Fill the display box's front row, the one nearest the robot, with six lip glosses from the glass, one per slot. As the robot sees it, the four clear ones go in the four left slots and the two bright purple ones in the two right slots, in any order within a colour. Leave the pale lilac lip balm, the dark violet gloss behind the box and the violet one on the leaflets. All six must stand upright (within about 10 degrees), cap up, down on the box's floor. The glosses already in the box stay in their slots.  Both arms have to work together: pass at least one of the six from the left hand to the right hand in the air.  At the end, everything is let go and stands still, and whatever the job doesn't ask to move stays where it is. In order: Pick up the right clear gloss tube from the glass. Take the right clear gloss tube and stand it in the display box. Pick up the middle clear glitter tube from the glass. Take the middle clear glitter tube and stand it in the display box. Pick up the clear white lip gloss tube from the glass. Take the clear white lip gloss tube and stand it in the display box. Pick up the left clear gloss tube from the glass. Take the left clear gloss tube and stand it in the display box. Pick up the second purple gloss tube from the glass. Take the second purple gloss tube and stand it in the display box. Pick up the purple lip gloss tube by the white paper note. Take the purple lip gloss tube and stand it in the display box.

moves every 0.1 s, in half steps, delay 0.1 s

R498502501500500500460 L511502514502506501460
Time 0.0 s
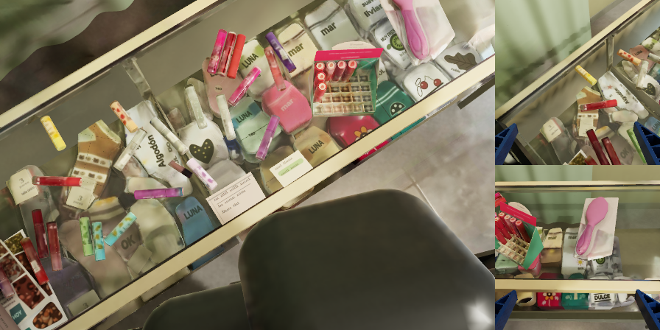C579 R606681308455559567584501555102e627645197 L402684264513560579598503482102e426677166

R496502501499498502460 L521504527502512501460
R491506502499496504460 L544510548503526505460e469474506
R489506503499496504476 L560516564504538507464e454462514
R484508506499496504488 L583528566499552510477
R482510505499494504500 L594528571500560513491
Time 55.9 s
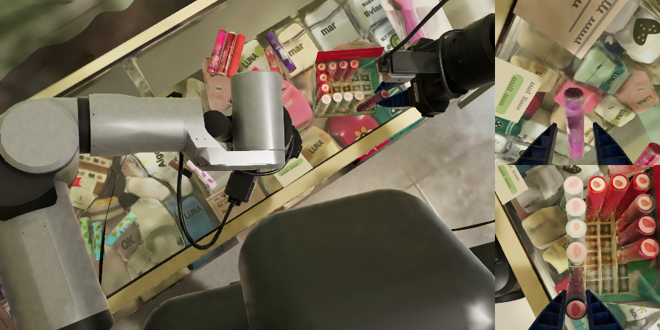C579 R559721320450587497494500600016e630634273 L510733305507599516407500537032e445642280

R484500499502498480490 L500512500
R482500499502496480490 L498512499
R482500499502496478490 L498514499
R482500499503498482490 L499512502
R482500499502498486490 L500508500
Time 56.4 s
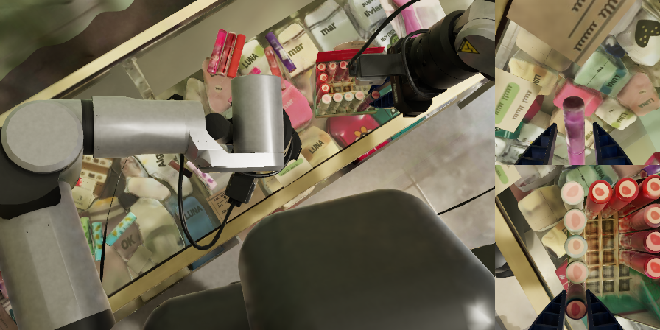C579 R556721320469595498494500600016e625636280 L510736305507599516407500537032e446644280

R488500499501498490490 L500504500
R490500497502496494490
R496500499
hold
hold
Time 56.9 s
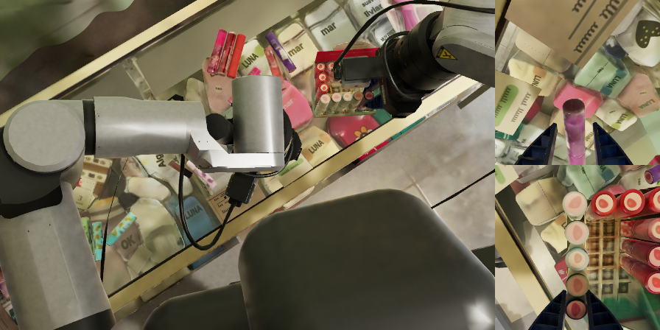C579 R554721320475597499493499600016e622638284 L510737305507599516407500537032e446645280

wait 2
R498498499500500500529 L500500500500500500469
R498498499500500500529 L500500500500500500469
R500490500500500500523 L500500500500500500484
R500480500500500500505 L500500500500500500486
R488462499496500505500 L499488498500500500486
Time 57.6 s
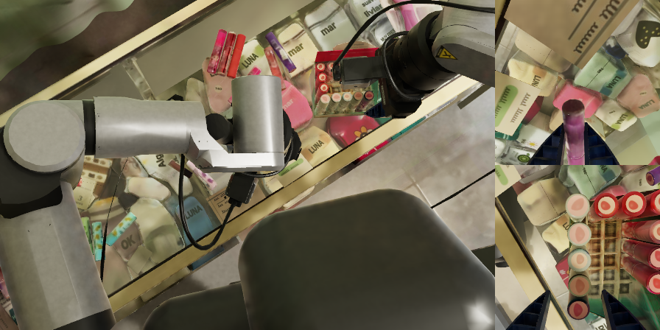C579 R554720319476597498493500600044e622637284 L510737305507599516407500537015e445644280

R475448493492498512500 L497476495500500500486
R450438487482496524500 L491450489503508490490
R432434478474496532500 L484430485503514482490
R410436472469496541500 L473412478506526466490
R399438466463496547500 L469402470509536455490
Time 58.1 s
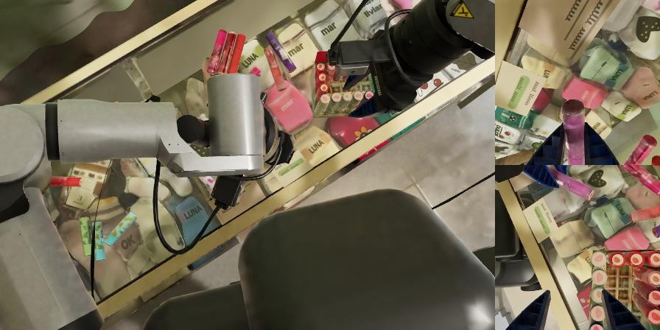C579 R541706313457588481487515598045e620637286 L508726302518597516411509545015e435640275

R396444463461494549500 L456406464508536450490e352498381
R443470481477498529500 L471442477504520466490e410510417
R442468479477498529500 L469440478504520464490
R416452465467496540500 L472426469507534456490
R444474477478496525500 L471444485505518468490e453512426
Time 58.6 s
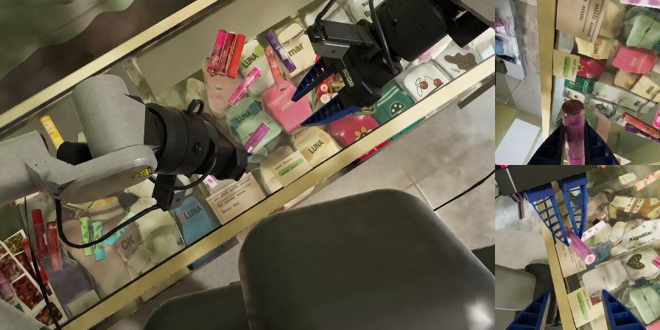C579 R519693304431558457473535590045e614647290 L501707294556582510437534570015e408638253

R446476478478496525500 L471444485504518466490e465520435
R460478486486498519500e483514509 L481460486503516476490
R459490482487500515500e486514506 L481474494501508484490
R449490475485498516500 L487470488501512484490
R453502469488498513500 L489482495501506490490
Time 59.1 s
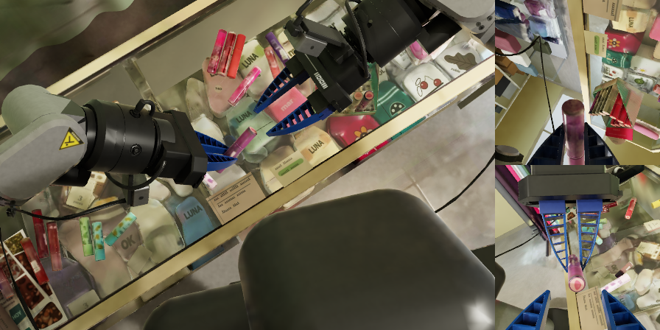C579 R508688300424538448464542583045e608654293 L497696290573568503457543579015e400641241

R468514476494500505500 L496494501
R482514482
R489510488
R495506494
R499504498
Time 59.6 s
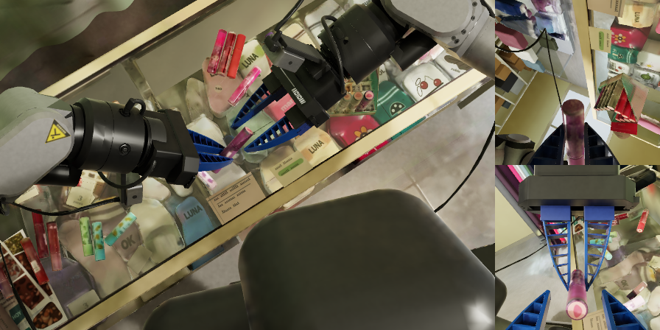C579 R499689294423531445460544580045e605659294 L495694290576565501461544581015e399642239

hold
hold
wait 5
R499500502502502499460
R499502502502502499460
R502500499502500499470
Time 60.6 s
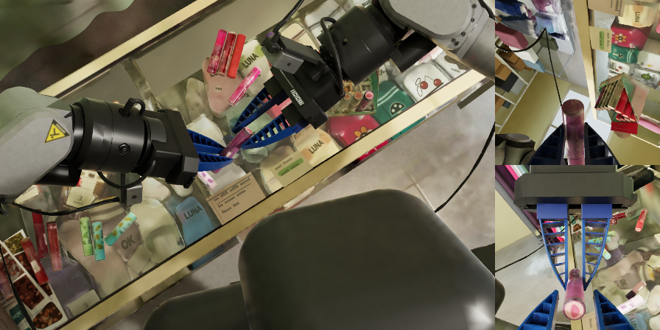C579 R499690294422532446461544581023e605659294 L495694290576565501461544581015e399642239

R502500501502500501484
R502500501500500500484
R502500501500500500484
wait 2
L501500498500500500518
L501500498500500500518
R510500503 L498498499500500500513
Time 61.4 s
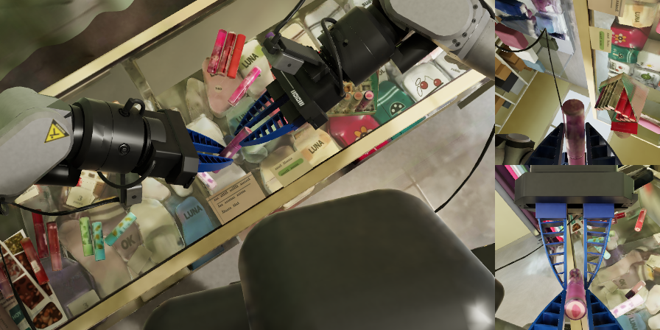C579 R499690294422532446462544581016e606659293 L495694290576565501461544581024e399641239

R519500508502500499490 L496496501
R544500519511502491490 L487492500
R565502526518504482490 L481490501
R590502535527506471490 L472488502
R607502540536506463490 L466488502
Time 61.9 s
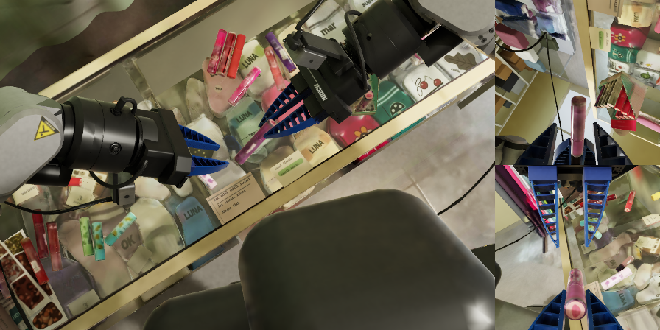C579 R508691297424541450466541585017e611654292 L493692290576565501461544581031e399640237

R618498545543506459490 L457490504
R621500544544506457490 L451490502
R621498542545508455490 L443490504
R621498542545508455490 L438492505
R610504539543506461490 L436496506
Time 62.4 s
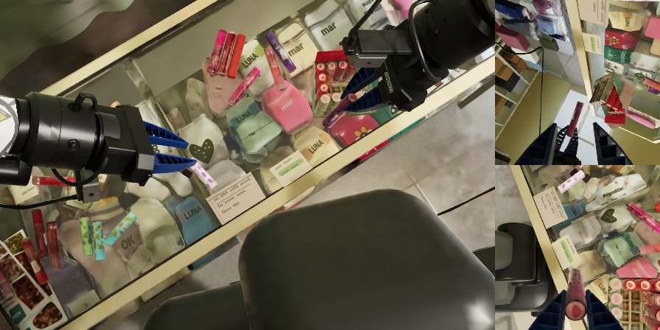C579 R539694309446581477485517597017e624631281 L481689290576564501462544581031e397638232

R598512535540506464490 L436498506
R567532522531506472490 L444500504
R540550512524504482490 L451500504e497510489
R513564498515500492490 L460500503e498514493
R495568490511498497490 L467502505
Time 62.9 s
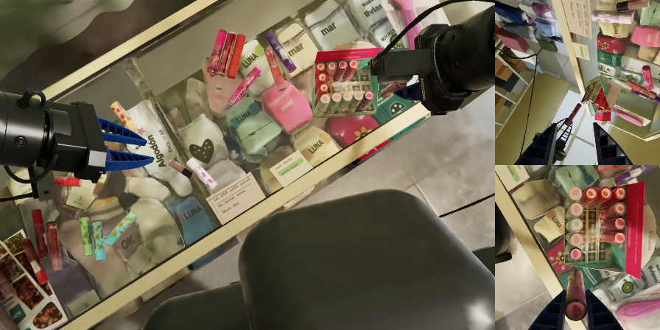C579 R562701318473595512493485599017e630621270 L465688291576565501461544581031e396637227

R489554488506498500490 L478502504
R489538486 L485500502
R493518496 L492500500
R495506496
hold
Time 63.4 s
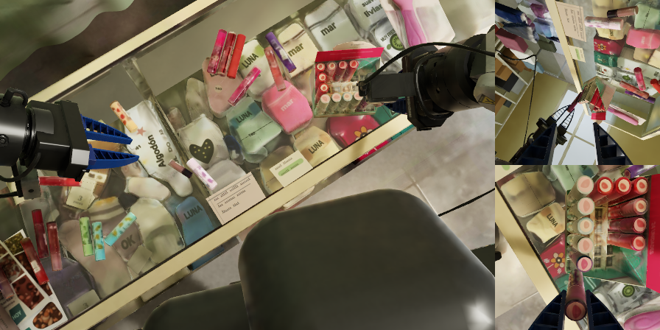C579 R560711317474595516492481598017e630624271 L461688291576565501461544581031e396638227

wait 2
R494504498
R490508499
R490512497
R497516497
R499518498
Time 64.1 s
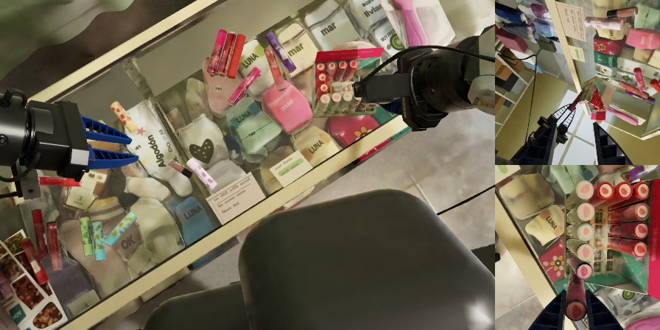C579 R559713317473595516492481598017e629625272 L461688291576565501461544581031e396638227

R499518498
R501514496
R502510492
R504510495
R504512499
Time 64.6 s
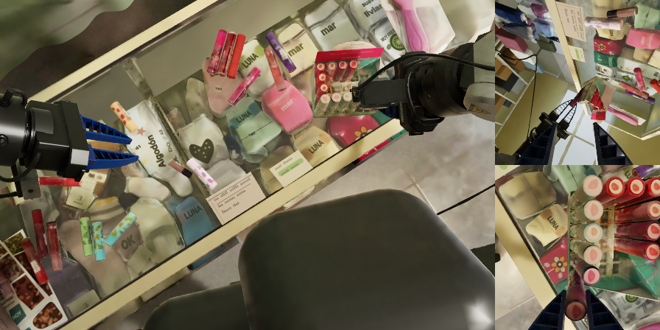C579 R559716317473595516492481598017e629627272 L461688291576565501461544581032e396638227

R504516501
R503518503
R501512502498500501490
R501506504494500500490
R498504506488500499490
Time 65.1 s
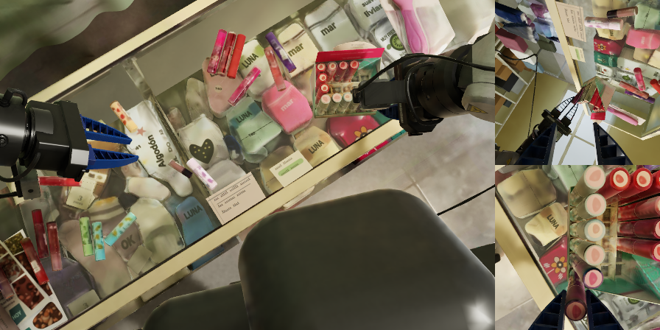C579 R560720317473595515492482598017e629629273 L461688291576565501461544581032e396638227

R496502507486500498490
R492500512487500500490
R492500514487500500490
R494500513490500499490
R493498510492500500490
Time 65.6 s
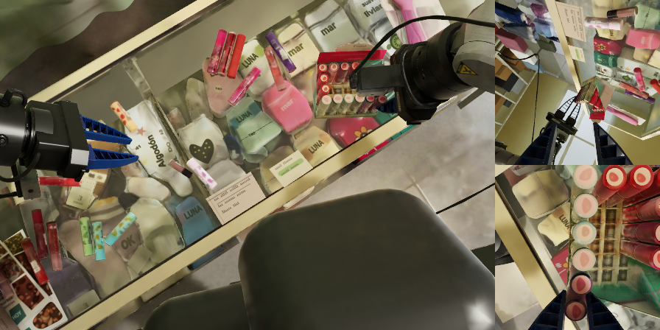C579 R559721318474597503492495600017e626633278 L461688291576565501461544581032e396638227

R494498507494500500490
R494500507496500501490
R496500505
R497498503
hold
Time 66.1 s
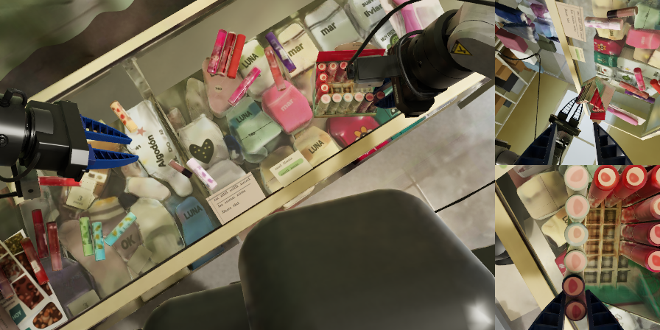C579 R559721320474597498492500600017e624635281 L461688291576565501461544581032e396638227

hold
R498498501500500500529
R498498501500500500529
R498488499500500500523
R500480500500500500505
R506454502500500506500
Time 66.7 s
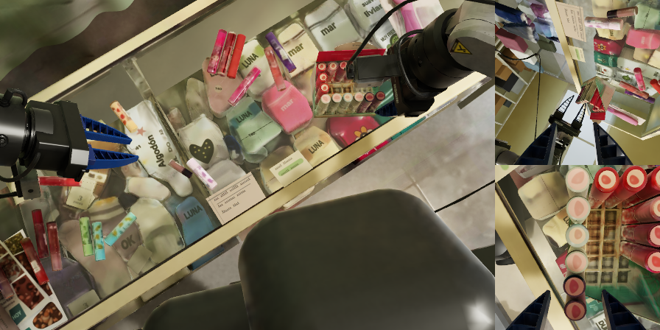C579 R559721319474597498492500600044e624635281 L461688291576565501461544581032e396638227

R512434503500500513500
R522424509501500517500
R527424508500502523500
R529440508501504519500
R525458507500502515500
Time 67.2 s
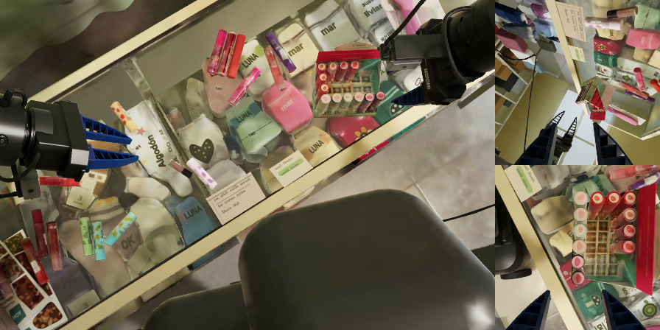C579 R562704319460592496491500600044e629626273 L461688291576565501461544581032e396638227

R514480502500502508500
R508496502
hold
hold
hold
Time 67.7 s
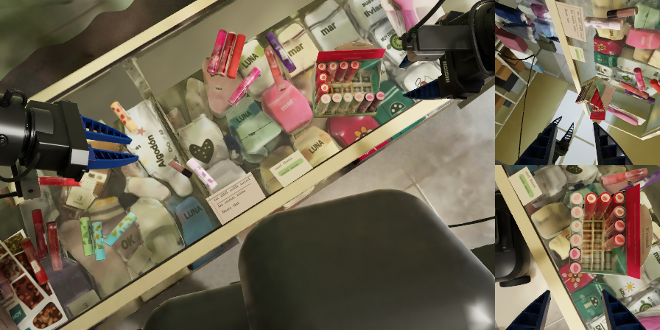C579 R564700320455589497492500600044e630622269 L461688291576565501461544581032e396638227

hold
hold
hold
hold
hold
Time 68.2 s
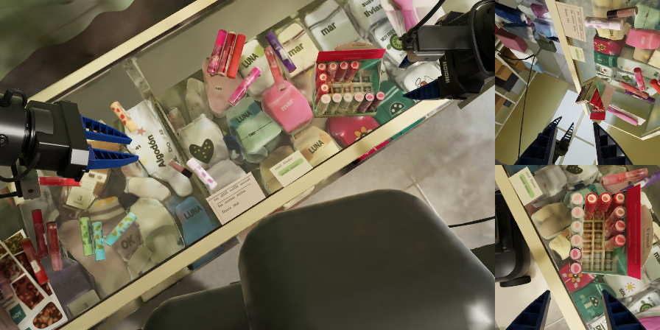C579 R564700320455589497492500600044e630622269 L461688291576565501461544581032e396638227

hold
hold
hold
hold
hold
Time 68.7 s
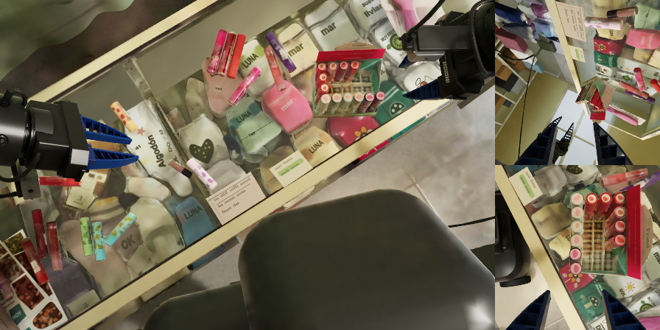C579 R564700320455589497492500600044e630622269 L461688291576565501461544581032e396638227

done
